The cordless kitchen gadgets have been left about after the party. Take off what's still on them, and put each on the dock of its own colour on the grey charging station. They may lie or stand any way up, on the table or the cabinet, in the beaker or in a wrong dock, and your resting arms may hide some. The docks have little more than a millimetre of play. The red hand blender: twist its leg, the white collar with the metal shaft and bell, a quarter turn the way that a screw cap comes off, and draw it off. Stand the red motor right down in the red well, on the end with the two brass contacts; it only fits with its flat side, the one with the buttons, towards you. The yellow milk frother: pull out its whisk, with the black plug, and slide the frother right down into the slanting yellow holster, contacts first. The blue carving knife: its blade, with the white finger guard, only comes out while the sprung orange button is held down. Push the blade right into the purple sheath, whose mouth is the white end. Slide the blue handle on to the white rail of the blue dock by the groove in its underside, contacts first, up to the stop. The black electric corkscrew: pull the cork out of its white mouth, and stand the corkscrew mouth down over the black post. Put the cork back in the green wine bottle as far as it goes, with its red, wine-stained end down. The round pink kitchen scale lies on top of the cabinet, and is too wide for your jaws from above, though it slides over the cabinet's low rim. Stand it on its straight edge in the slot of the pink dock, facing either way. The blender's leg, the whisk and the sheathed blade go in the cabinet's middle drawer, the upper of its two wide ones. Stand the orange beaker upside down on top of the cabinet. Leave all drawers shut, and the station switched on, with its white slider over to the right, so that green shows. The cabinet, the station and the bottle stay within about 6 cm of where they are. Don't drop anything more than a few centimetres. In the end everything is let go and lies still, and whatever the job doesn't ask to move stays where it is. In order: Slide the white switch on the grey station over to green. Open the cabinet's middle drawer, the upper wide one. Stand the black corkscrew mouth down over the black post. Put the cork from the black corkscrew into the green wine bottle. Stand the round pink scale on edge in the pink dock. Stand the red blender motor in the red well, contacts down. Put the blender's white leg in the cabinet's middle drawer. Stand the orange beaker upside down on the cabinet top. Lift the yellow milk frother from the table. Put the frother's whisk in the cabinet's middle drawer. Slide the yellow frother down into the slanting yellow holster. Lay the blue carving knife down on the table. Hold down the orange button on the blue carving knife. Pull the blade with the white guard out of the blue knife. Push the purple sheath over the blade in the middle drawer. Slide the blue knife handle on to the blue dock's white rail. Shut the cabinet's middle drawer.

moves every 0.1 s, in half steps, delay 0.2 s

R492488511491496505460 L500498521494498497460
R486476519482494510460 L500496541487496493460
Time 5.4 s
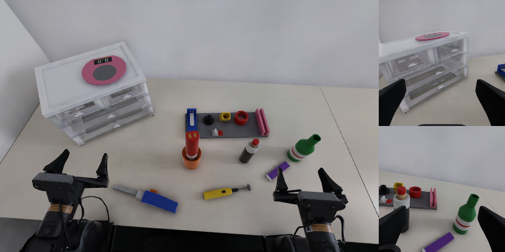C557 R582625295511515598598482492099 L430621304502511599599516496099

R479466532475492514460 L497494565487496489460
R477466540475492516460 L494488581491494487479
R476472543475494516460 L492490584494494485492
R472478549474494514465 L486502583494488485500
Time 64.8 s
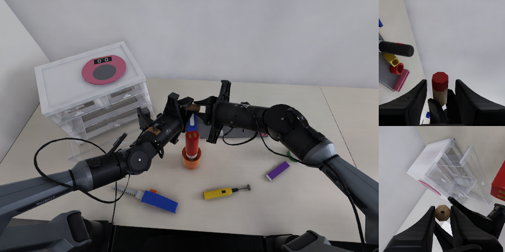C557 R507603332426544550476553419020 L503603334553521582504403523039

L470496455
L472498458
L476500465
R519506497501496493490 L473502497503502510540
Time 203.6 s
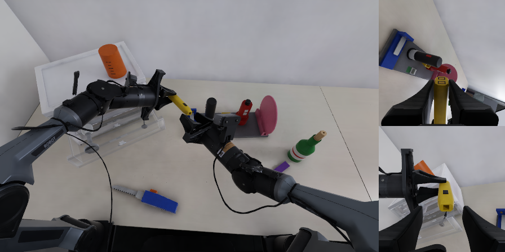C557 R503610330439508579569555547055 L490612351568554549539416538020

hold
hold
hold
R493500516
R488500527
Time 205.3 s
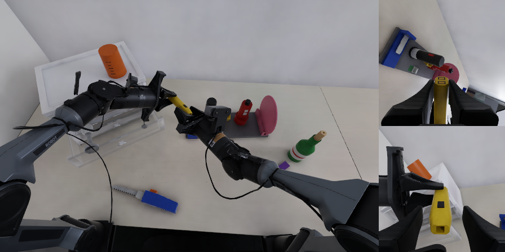C557 R499613339439509579569554547055 L490613350568555548539417539020

R496490502501502502460
R496490502501500502460
R499492503500502500475
R499492503501502502475
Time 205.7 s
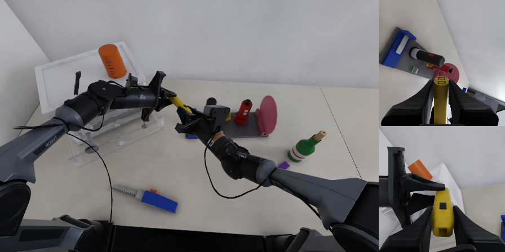C557 R498612339439508579569554548026 L490613350568555548539417539020

R499492503501500502475
R499494503
R499494503
R502494504
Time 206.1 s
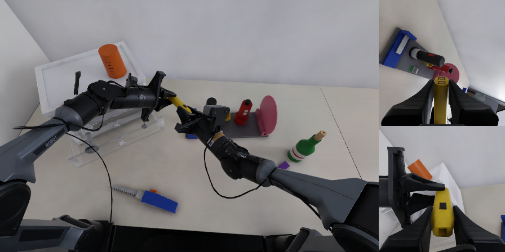C557 R498612339439509579569554547026 L490613350568555548539417540020

R501494502
R501494502
R501494502
R501496502
R501496502
R501496502
R501496502
R501496502
R501496502
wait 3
L502500499500500500522
L502500499500500500522
L502502499500500500517
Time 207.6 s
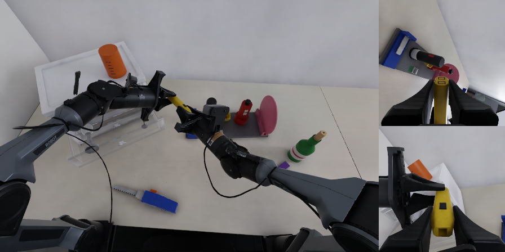C557 R498612340439508579569555547026 L490613351568555548539417540023

R496506493
R496508493 L491492491
R496508493 L482484485
R499508494 L469476476
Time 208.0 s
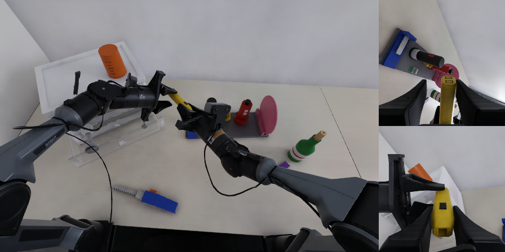C557 R498611341440507580568556547026 L490613351568555548539417540040

R500508496 L460470469
R500506496 L463474470
R500506496 L469480473
R514514501492502490490 L481502469502510508533
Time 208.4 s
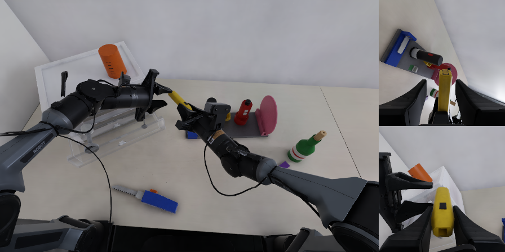C557 R498611340440507580569555547026 L485608347568554549539416539040

R527520508484502484490 L486520462505518513533
R543532513475504475490 L492536452509530520519
R555538517469506469490 L494542444511536524500
R556538519468506467490 L497542440514540526500
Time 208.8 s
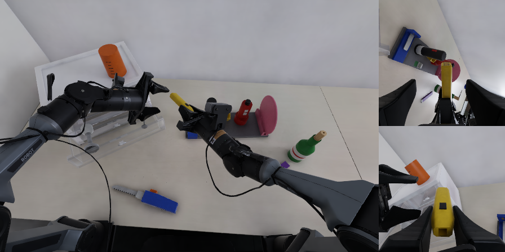C557 R502614340441517579573554543026 L482610342569557545545418535072

R557538521467508466490 L500542438514542526500
R560540522467508466490 L502542442514544526500
R560542522467508466490 L503542443514544525500
R563540515464508467490 L507544442514544525500
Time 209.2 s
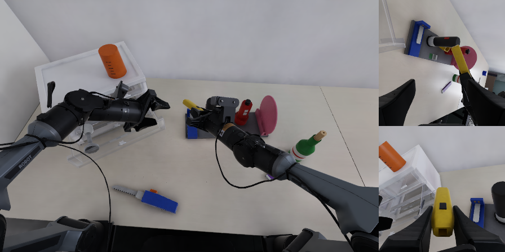C557 R511621343450542576584545531026 L482617333569564534562424517072

R566538512466508466490 L507546442514544525500
R571540509465510465490 L507548442514544525500
R576542506465510465490 L505550443512544525500
R575546511465512465490 L506552444512544525500
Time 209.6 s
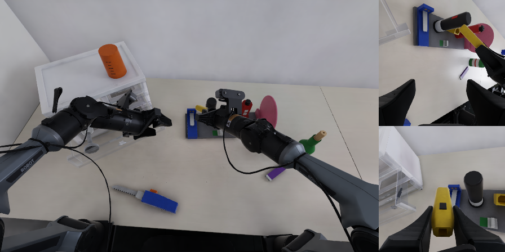C557 R521626345462563568592534520026 L483624325567571523573432497072

R574546519465512465490 L506554444512544525500
R569546535465510462490 L505556447513544523500
R569546546465512462490 L505556447511542524500
R567538547469510465490 L504554450510544522500
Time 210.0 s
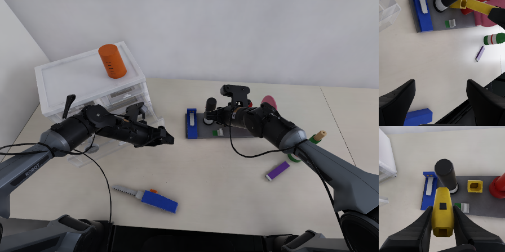C557 R532632347478580556598520509026 L484632316561578513578443474072

R569532542470508466490 L504554454512542521500
R552530533480506477490 L503552460512544521500
R535534526487504484490 L503550460512544521500
R519526514493502492490 L505542463512544521500
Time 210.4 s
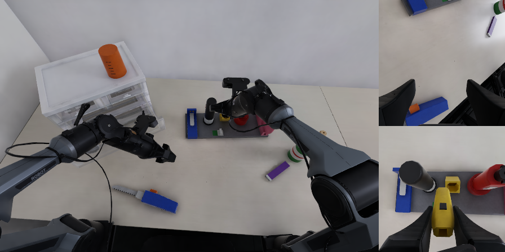C557 R541637355495590543600504504026 L485639307554584504575454453072

R514516508497502495490 L505538468511544519500
R512506505 L506534469509544520500
R512504505 L505530472509544520500
R511504503 L507524476511544519500
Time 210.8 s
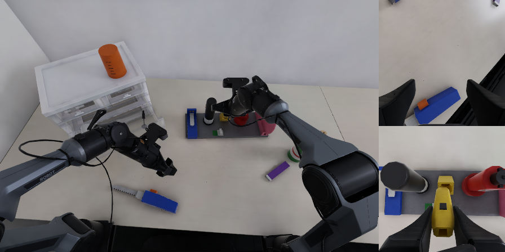C557 R542640356497591541600502503026 L486645301545589497565464433072

R509504504 L508520477511546519500
R509504504 L508518477510546518500
R505502502 L505520477510546518500
L503522473511546519500
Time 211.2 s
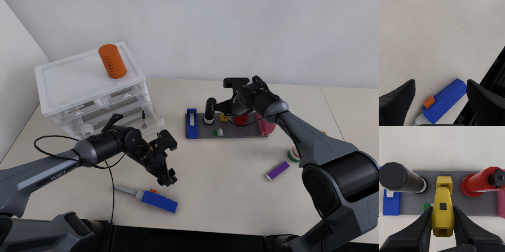C557 R543640356498591541600501503026 L487648298535593493550475417072

L501522472511546519500
L497524470511546519500
L494528469511544519500
L491530466511544519500
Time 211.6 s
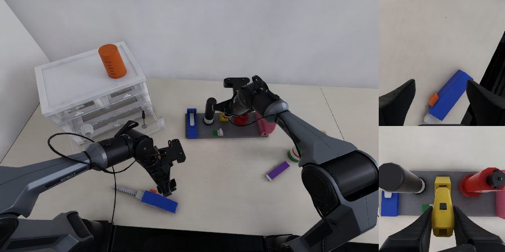C557 R543640356498591541600501503026 L488651293524597492530485406072

L487534464511544519500
L482538460511546519500
L481538461510544518500
L486528474507532512500
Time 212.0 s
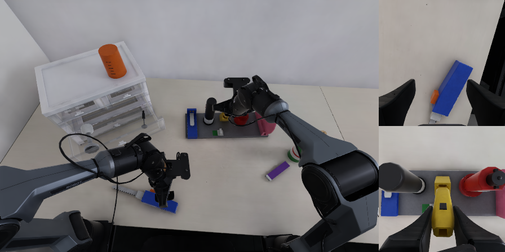C557 R543640356498591541600501503026 L487655287513599493507492401072

L489526481508526510500
L490524482508524510500
L490524482506524511500
L491522484506522511500
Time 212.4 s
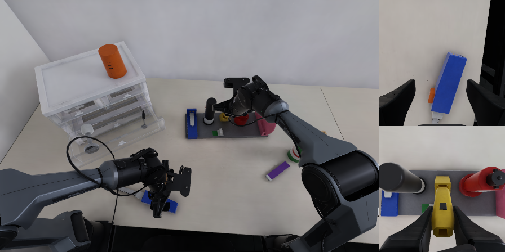C557 R543640356498591541600501503026 L485658283507600496490497401072

L492516490504514507500
L492516490504514507500
L494518489504516507500
L493520488505518509500
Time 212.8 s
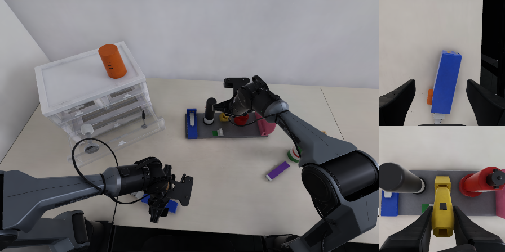C557 R543640356498591541600501503026 L485660281504600498481499402072

L493520488502516508500
L493516492501510506500
L494512497500506504500
L495508498
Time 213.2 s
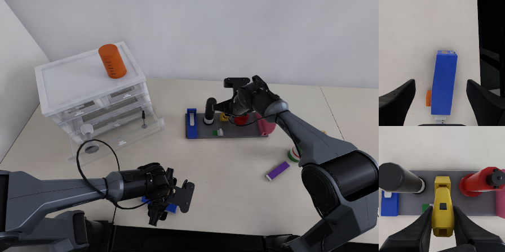C557 R543640356498591541600501503026 L484661279501600500474500403072

L495508498
L495508498
L495508498
L495508498
L497506499
hold
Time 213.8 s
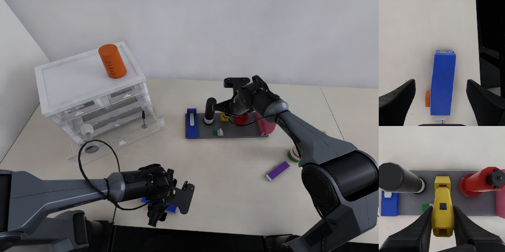C557 R543640356498591541600501503026 L484662279500600500473500404072

hold
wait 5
R499510503 L500518500
R495522503499500498490 L497536499500502500500
R496522505 L497548499
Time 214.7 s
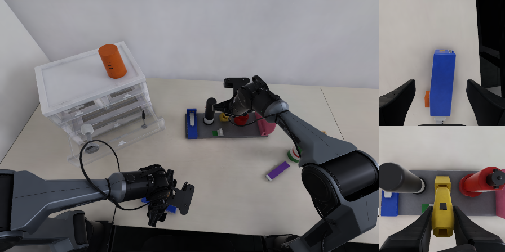C557 R543640356498591541600501503026 L484663279500600500472500404072

R497518506 L500550500
R498512505 L503544501
R501508506 L503540501
R499510503 L503524501
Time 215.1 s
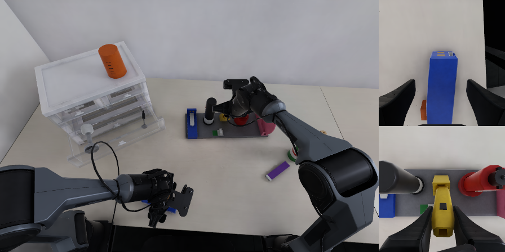C557 R544643357500592540600500502026 L483671279499600500471500404072

R497512499 L501512502
R497514499 L500502500499500498460
R496514497 L500500500500500500460
R497514499 L500500500500500500460
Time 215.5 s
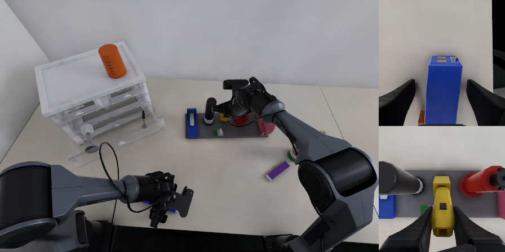C557 R544644357499591540600500502026 L483675279500600500471500404058

R501512502 L500500500500500500462
R501512506 L500500500500500500464
R500512509 L500500500500500500464
R497512511 L501484502500500500464
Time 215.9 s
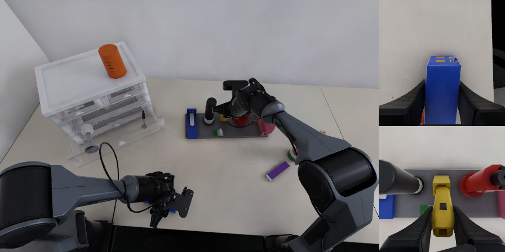C557 R544644357499591540600500502026 L483675279500600500470500404037

R495514512 L503470501
R495514512 L503458501
R496514509 L506452503
R499510503 L507456505
R498506501 L506462503
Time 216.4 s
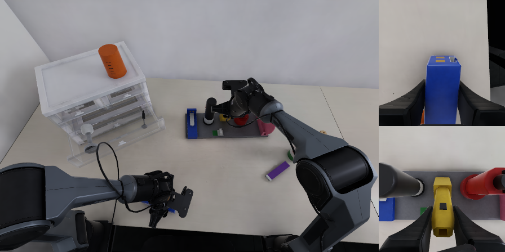C557 R543645358499591541600500502026 L483671278499600500470499404037

R498504501 L506470503
R498504501 L506472503
L509472504
L509468504
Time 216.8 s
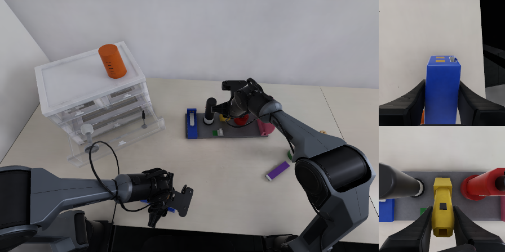C557 R543646358499591541600500502026 L483668278499600499470499404037

L509468504
L506470503
L506476503
L506482503
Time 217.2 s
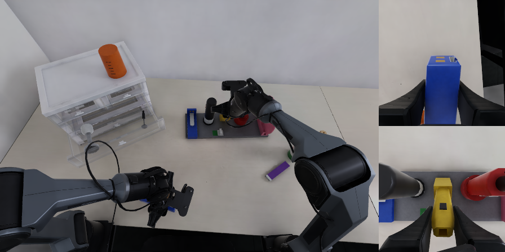C557 R543646358499591541600500502026 L483665278499600499470499404037

L509484504
L509484504
L506488503
L503492501
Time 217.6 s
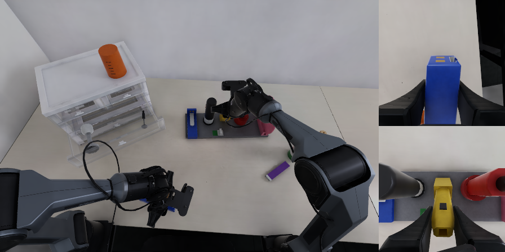C557 R543646358499591541600500502026 L483664279499600500470500404037

hold
hold
hold
hold
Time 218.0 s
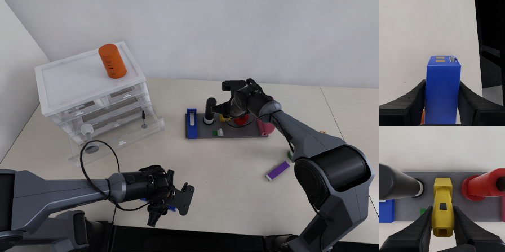C557 R543646358499591541600500502026 L484663279500600500470500404037

R503512505
R504524511
R502532515
R502532515
R502526512
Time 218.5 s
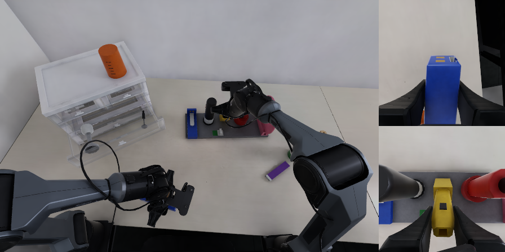C557 R543649360499591541600500503026 L484663279500600500470500404037

R503522510
R504520507
R503518505
R504520503
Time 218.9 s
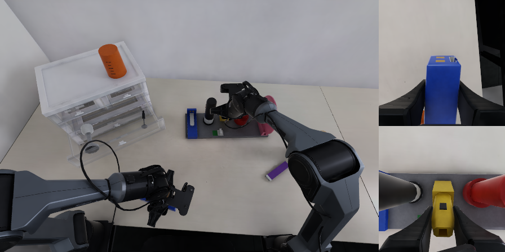C557 R543653361499591541600500503026 L484663279500600500470500404037

R505520502
R505516502
R504512500
R505508497
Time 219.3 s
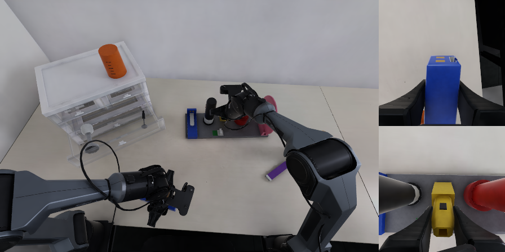C557 R543655362498591542600500504026 L484663279500600500470500404037

R505508497
R505508497
R505508497
R505508497
R504508498
R504508498
R504506498
R504506498
R504506498
R504506498
R504506498
R504504498
R504504498
R502504499
R502504499
R502504499
R502504499
R502504499
R502504499
R502504499
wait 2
R502504499499502498514 L501496506508510502490
R502504499499502498514 L501490513516520505490
R502504499499500498511 L502486520523528508490
R495484503 L501482522525532509490
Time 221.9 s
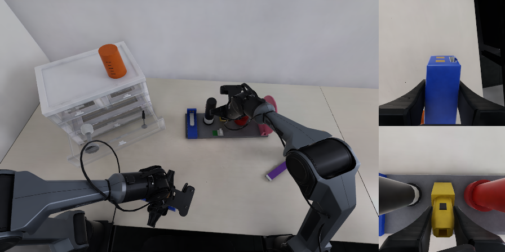C557 R544658362500592540600499501037 L484662279500600503465503406037

R489454497506496503500 L501482522526534511490
R487438489506498503500 L501482522527534512490
R487422484505496502500 L499482523527532512490
R484416479504496503500 L497484524527532512490
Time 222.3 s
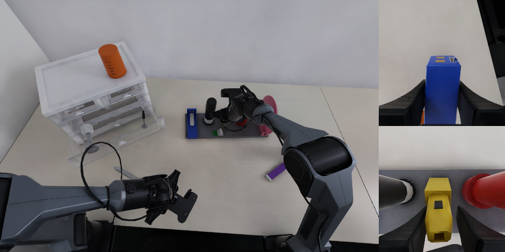C557 R545656361500592539600499501038 L485660282497598518447514416037

R485422485 L497484524527532512490
R483426494505498504500 L497486524527534512490
R481444483500506509526 L496486525530534513490
R480462468495514516526 L493488524530534513490
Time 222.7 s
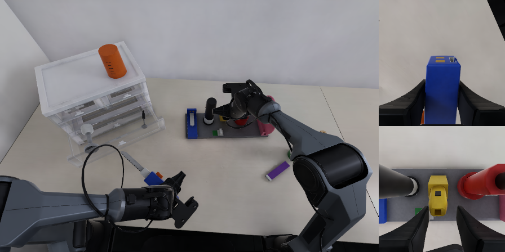C557 R545647358501592539600498501038 L486657286497594533431522431037

R474474453489524522513 L489490526528534514490
R467482445485530527500 L489490526528534514490
R464490442481532528500 L491490525528534514490
R462494443480534529500 L493490524529534516490
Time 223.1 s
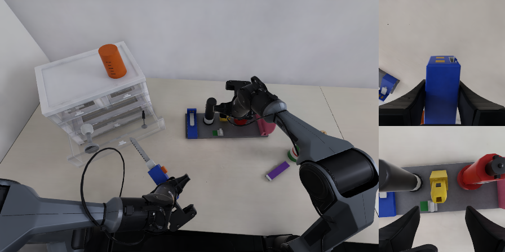C557 R544644352499594534599505490063 L487654290500588548418527450037

R459496447480534529500 L494490526530534513490
R458498448479534528500 L494488526530534513490
R455498452479532528500 L494488526530534513490
R455498452477532529500 L497486524528536514490
